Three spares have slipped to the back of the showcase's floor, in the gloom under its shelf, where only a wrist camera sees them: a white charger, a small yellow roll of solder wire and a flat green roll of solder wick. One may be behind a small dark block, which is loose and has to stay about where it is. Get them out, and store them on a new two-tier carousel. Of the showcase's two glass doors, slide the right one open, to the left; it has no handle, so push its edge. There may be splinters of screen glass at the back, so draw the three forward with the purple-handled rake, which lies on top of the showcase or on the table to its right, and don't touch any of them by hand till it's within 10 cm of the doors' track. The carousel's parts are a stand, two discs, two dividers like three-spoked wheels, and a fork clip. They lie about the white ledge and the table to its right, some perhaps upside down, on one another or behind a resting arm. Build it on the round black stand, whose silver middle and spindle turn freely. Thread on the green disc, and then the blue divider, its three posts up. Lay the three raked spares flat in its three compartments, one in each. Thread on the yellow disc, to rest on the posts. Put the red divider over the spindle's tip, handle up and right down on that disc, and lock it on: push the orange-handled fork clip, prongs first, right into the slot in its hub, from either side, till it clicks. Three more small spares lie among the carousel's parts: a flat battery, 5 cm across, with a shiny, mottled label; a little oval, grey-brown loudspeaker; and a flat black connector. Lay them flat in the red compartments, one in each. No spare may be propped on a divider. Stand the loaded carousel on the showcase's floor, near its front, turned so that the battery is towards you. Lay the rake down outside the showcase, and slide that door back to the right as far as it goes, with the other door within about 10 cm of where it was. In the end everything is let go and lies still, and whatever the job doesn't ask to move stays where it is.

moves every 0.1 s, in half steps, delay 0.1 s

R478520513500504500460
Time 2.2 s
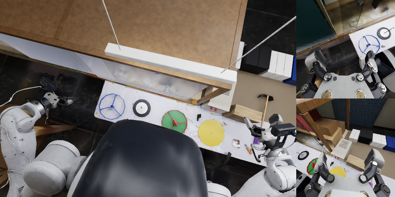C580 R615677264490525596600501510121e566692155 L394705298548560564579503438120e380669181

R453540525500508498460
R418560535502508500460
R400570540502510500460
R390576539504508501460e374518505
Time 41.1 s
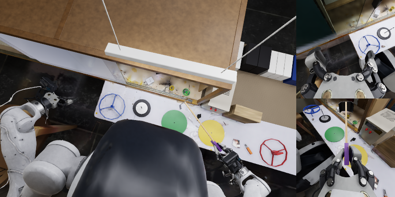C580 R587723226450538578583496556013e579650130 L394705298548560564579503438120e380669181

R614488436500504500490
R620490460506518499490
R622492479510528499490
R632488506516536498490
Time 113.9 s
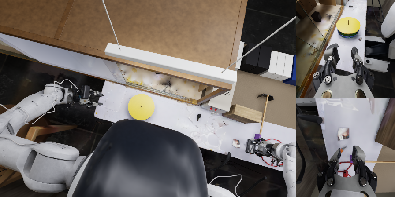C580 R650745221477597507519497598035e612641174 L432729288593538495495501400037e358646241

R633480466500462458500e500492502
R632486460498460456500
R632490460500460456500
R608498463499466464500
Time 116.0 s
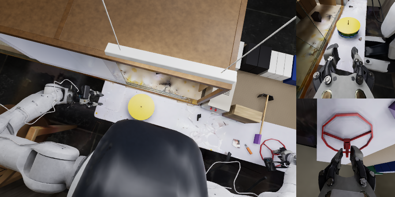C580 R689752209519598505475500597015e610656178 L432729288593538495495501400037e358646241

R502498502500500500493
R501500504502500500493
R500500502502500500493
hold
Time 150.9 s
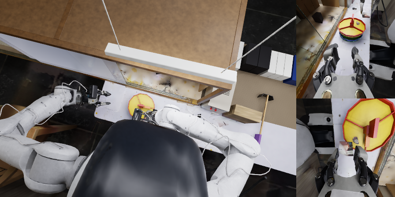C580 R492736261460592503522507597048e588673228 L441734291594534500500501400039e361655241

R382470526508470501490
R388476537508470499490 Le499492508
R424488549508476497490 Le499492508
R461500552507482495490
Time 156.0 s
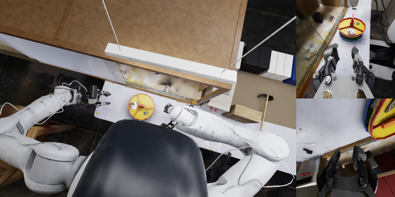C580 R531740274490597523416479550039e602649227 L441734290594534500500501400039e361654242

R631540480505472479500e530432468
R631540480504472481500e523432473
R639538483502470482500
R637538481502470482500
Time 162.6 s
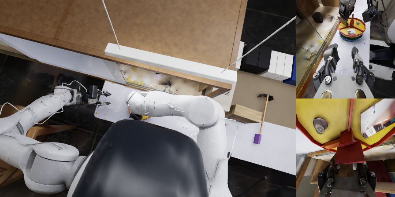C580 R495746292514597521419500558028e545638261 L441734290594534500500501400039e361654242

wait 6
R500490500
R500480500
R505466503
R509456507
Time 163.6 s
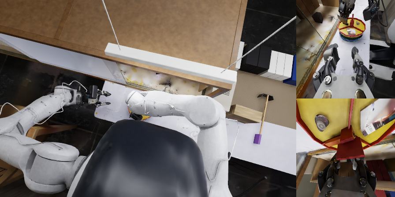C580 R495744292515597521418500558028e546636261 L441734290594534500500501400039e361654242

R521466505502500500512e512454498 L547500488499506496500
R530480498500500500512e514458498 L594498477499512492500
R580492483500496498508 L623494469498516488500
R622498475500494500500 L623494471501516490500
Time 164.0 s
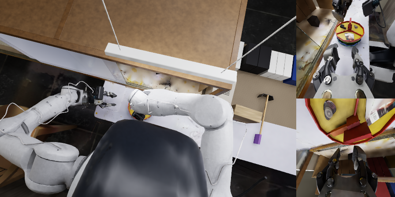C580 R503738292514597522417499556039e553628260 L455735287595531494493500400039e365660243

R642500459498494498500 L621492471501516490500
R636498449498496498500 L621490469499516490500
R631496442498496500500 L572492482499508494500
R633494440 L527494492
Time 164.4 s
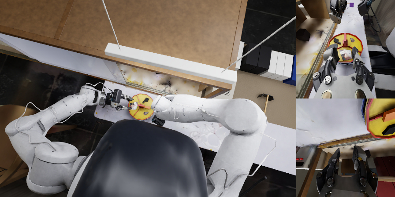C580 R527738285514596522415500552040e571622254 L475734282595526485485500401039e371670245

R631492438498500500500e592456431
R629490438e584456422
R631488438 Le498490512
R631488436500506500500 Le498488514
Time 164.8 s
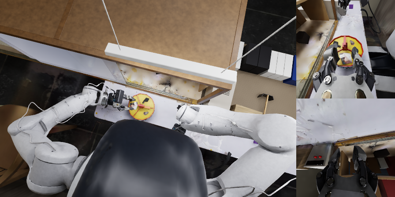C580 R554736273514597522414501551040e589614240 L476734282596525485485500401039e372671245

R629486436500508502500
R626484434500508502500
R626482434500510500500
R626480434500510500500
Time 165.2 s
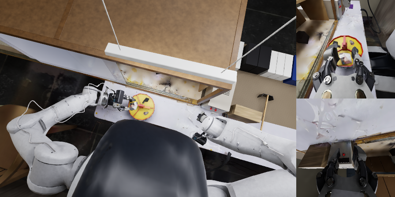C580 R579734261514597521415500553040e601606220 L476734282595526485484500401039e371669247

R606480445500510500500e511462416
R589482458502508500500e502468439
R546490482 Le499492510
R519496493 Le499492510
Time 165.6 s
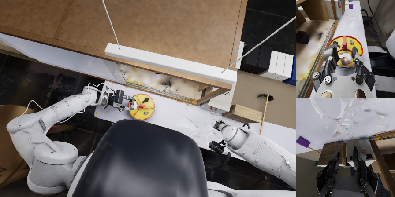C580 R600730250515597521418500558040e604599205 L477734282596525485485500401039e371669247

hold
hold
hold
L518502498
L536506495
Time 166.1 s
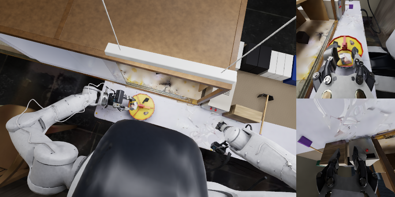C580 R600730250515597521418500558040e603599204 L477734282595526485484501401039e372669248

L548506494
L546508494
L528504496500500500460
L510502499500500500460
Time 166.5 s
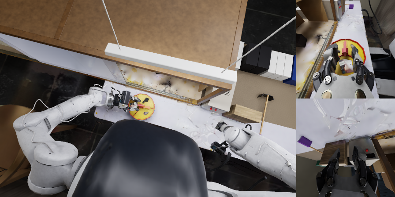C580 R600730250514597521418500558040e603599204 L485735281595526485484500401027e375672249

L502500500500500500473
L502500500500500500493
L502500500500500500493
L502500500500500500492
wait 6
L500486500
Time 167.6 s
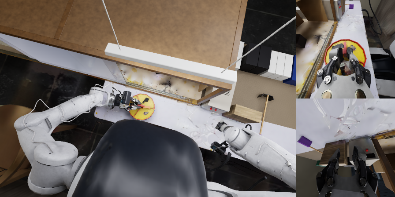C580 R600730250514597521418500558040e603599204 L485735281595526485484501401008e375672249

L500470500
L500450500
L502430502
L508438503
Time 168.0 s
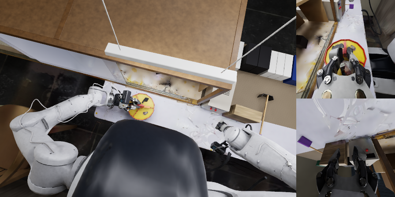C580 R600730250514597521418500558040e603599204 L485728281595527485485500401008e373670249

L513452504
L530470512501488496492
L545480520501478496492
L568494523499470496492
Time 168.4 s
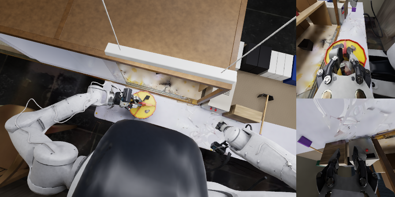C580 R600730250514597521418500558040e603599204 L489724284596528494493501400008e373670248

L584498527499464494493
L593496530499460494493
L595494528499460494493
L595490530499458494493
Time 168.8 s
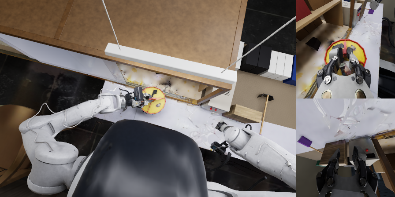C580 R600730250514597521418500558040e603599204 L506727291593528522522502403008e381680244

L595490528499456494493
L595486528499456494493e598570461
L595486528499456496493e614566460
L593482532499452494493
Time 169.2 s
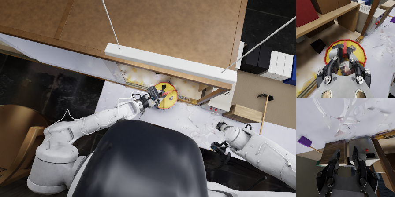C580 R600730250514597521418500558040e603599204 L524727298581528552553502415008e401693238

L593480532501450494493
L594478526501450496493
L594470526501450496493
L578472524501460496493
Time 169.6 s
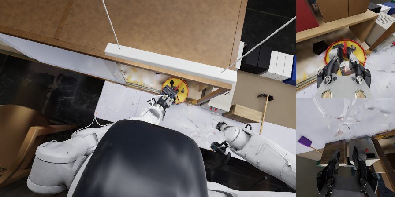C580 R600730250514597521418500558040e603599204 L538725304559528576579501438008e424699233

L559480520502472498493e612484479
L534498528504486499493e569486487
Re500500500 L515498520504496497493e527492506
L507508525
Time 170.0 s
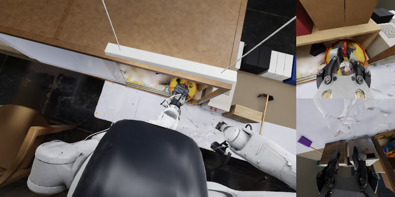C580 R600730250514597521418500558040e603599204 L548726309546528584588500453008e445697230

L513504535
L516506540
L513498539
L513494535
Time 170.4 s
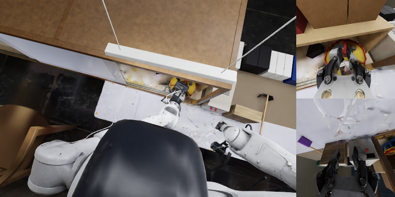C580 R600730250514597521418500558040e603599204 L549729314546528585588501452008e447696233

L512490529
L511488525
L509490519
L508494513
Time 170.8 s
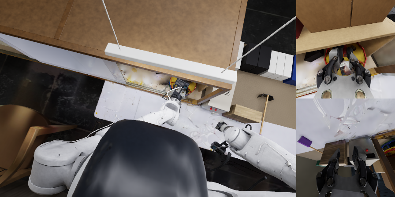C580 R600730250514597521418500558040e603599204 L551730319546527585588501452008e450695235

L505496507
L505500503
L502500502502500500523
L502500502500500500523e499498510
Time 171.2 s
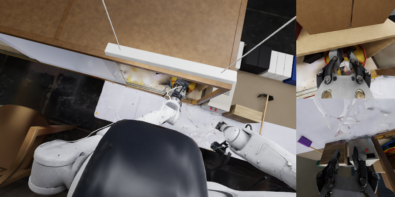C580 R600730250514597521418500558040e603599204 L551730320546526585588501452011e451694236

L502498500500500500518e497498510
hold
hold
hold
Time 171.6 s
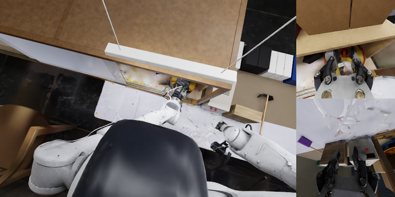C580 R600730250514597521418500558040e603599204 L552730320546526585588501453029e451694237

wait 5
L490498483
L481496466
L472500455
L466500454
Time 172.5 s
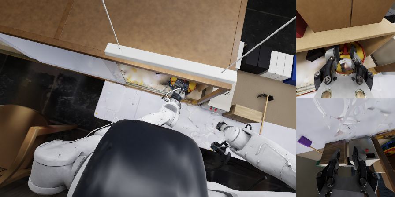C580 R600730250514597521418500558040e603599204 L548729315546525585588501453029e446696234

L444504475499494496540
L427508496501488492540
L393512513503480490540e450516442
L369514520503476490539e444512429
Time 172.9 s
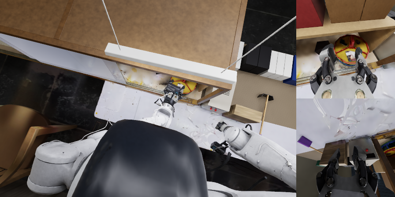C580 R600730250514597521418500558040e603599204 L534728314540521589591497459072e436699227

L356514511503476490527
L355506506505478491513
L358500497505480495500
L359496491505480495500e443488421
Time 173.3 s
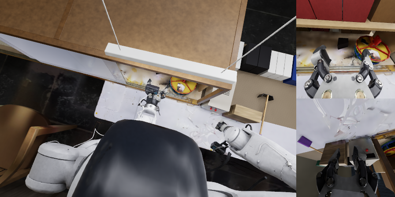C580 R600730250514597521418500558040e603599204 L509729316529516595596493472098e425700216

L359492489505480495500e448482416
L355494485506480497500
L357486489508484499500
L359484491506486501500
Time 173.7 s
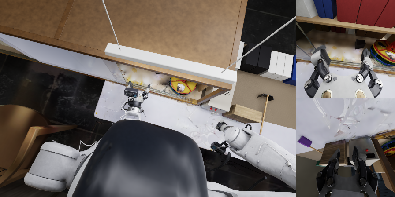C580 R600730250514597521418500558040e603599204 L478726314515509598599491486099e411696202

L358482495506486501500e446466447
L361480499506488501500e451464450
L358482507504488501500
L358480513505490503500
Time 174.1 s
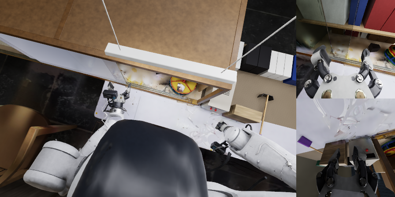C580 R600730250514597521418499558040e603599204 L451722315507504600599491494099e399690194

L362478521505492505500
L362478525505494505500
L363476531505496503500
L365476534505496505500e463474497
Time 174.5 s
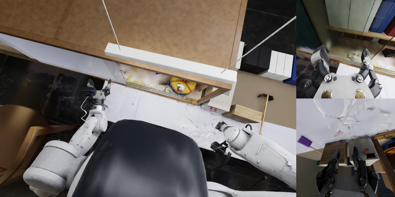C580 R600730250514597521418499558040e603599204 L424717320503501600600492497099e389684192

L364476539503496506500e468478502
L362480539503496506500
L364476539503498506500
L364476539
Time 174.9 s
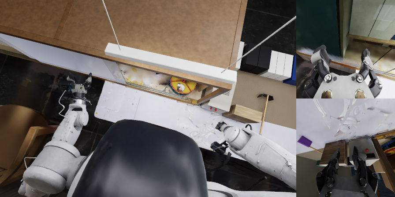C580 R600730250514597521418499558040e603599204 L401713327502499600600494498099e382679194

L364474537501498506500
L361474535501498506500
L363472533
L361466531501496504500e476488532
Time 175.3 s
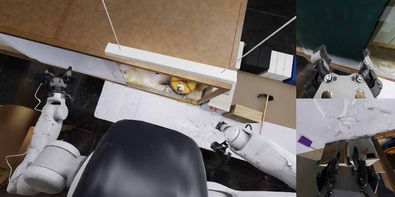C580 R600730250514597521418499558040e603599204 L375708334502498600600495498099e374675199

L363462529501496504500e478488533
L363460529501494504500
L363456529497494505500
L366456526494492503500
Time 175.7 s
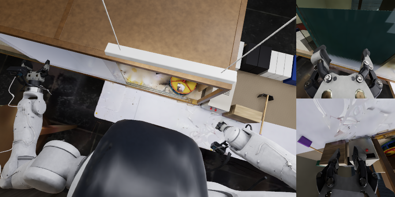C580 R600730250514597521418499558040e603599204 L348700340500499600600497500099e369671206

L366450526492492503500
L369450528490492501500
L369444530488492504500
L371444530486490504500
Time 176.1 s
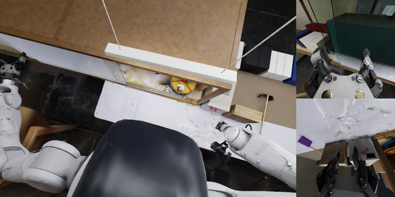C580 R600730250514597521418499558040e603599204 L319690347495507600600498505099e362662220

L377442529486490502500
L383444530486490502500
L423462525490492501500
L462476519494494501500
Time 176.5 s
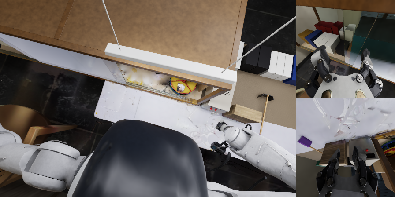C580 R600730250514597521418499558040e603599204 L300681352489515598599500511099e359654233

L496496527
L509496537
L517498536
L516498530
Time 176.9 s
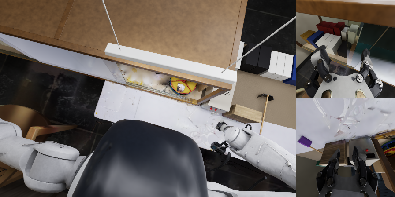C580 R600730250514597521418499558040e603599204 L298679358488518598599501512099e360652241

L508502515
L503504504
L500506498
L500506498
